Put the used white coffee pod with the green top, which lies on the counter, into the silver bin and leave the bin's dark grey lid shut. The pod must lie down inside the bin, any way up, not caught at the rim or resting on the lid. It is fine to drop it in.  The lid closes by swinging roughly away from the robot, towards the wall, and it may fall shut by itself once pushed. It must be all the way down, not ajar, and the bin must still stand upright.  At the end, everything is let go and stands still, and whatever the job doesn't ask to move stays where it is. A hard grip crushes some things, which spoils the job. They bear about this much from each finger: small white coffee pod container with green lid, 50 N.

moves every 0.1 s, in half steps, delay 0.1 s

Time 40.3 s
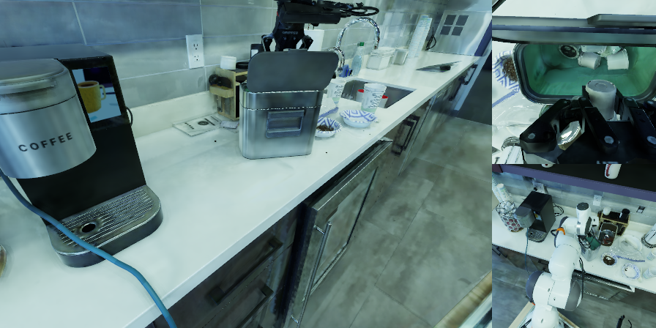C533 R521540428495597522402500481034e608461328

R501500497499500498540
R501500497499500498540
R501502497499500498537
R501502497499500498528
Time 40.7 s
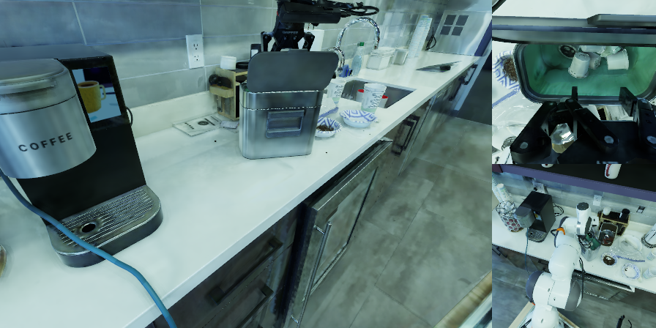C533 R521540428495597522402500481069e608461328

R499502498499500498519
R500500500500500500510
hold
hold
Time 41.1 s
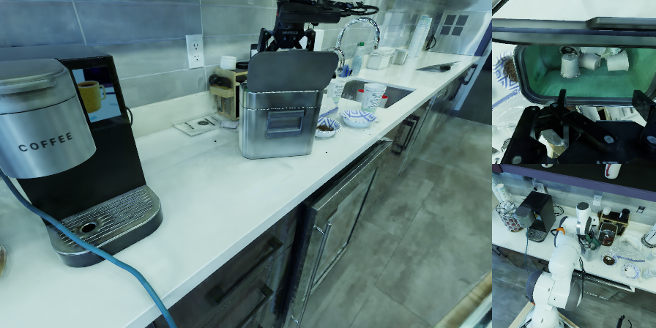C533 R521540428496598522402500481088e608461328

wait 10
R502484495
R503466489
R505432475
R509404461
R513386439499502498500
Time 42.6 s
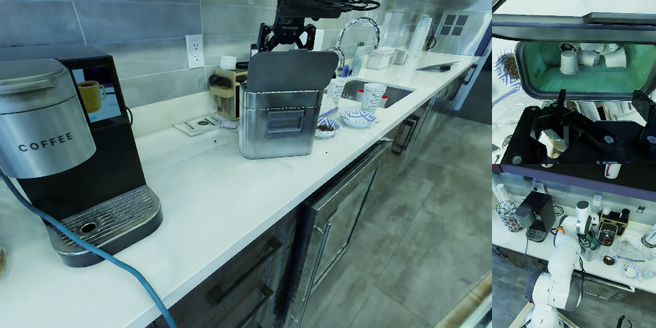C533 R521534427495597523402500481088e609460326

R516378424
R522400412
R523424407
R526454403
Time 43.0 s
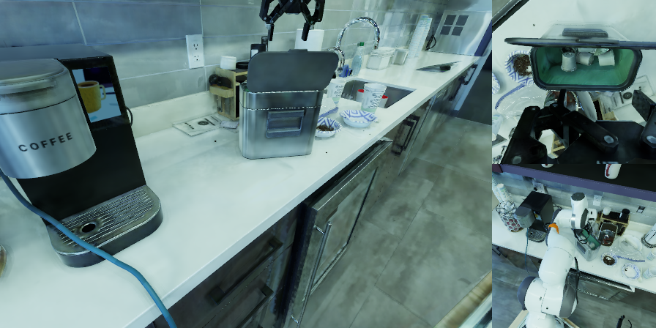C533 R521517418495597523402499480088e612457319

R529478397
R534500392496506497500
R536510388498506496500
R539530394499506498500
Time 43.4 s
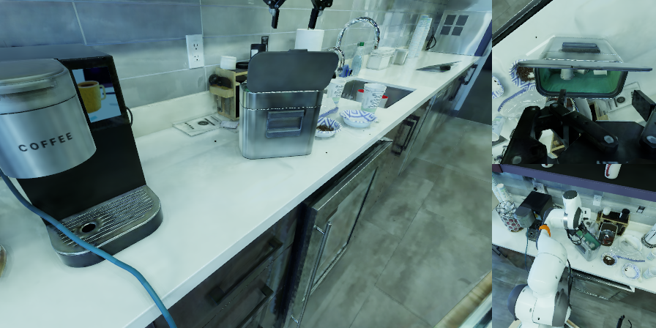C533 R523513405495597522402499479088e617454311

R537546399499506498500
R533570426500506500500
R526586450503506501500
R518588491503506501500
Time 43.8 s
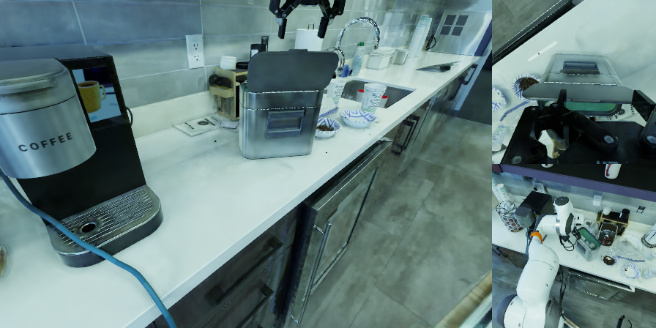C533 R525520394496598521402501479088e620452304

R508582520503506501500
R502556551503506501500
R497536576503506501500
R494520591503506501500
